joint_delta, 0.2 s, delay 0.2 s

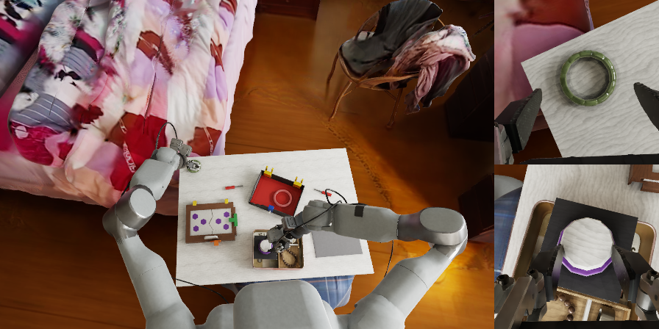R joints 31 39 -94 114 48 -21 -32, 312 -40 125, -9 50 -86, 99 17 -1, 45. L joints -34 -66 120 -52 -124 26 13, 707 274 81, 35 -14 -93, -36 -93 1, 81. Camera 49 49 1391, 44 -2 -90, -6 -100 -1

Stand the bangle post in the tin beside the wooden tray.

R480513490480486515509455 L500500500500500500500501
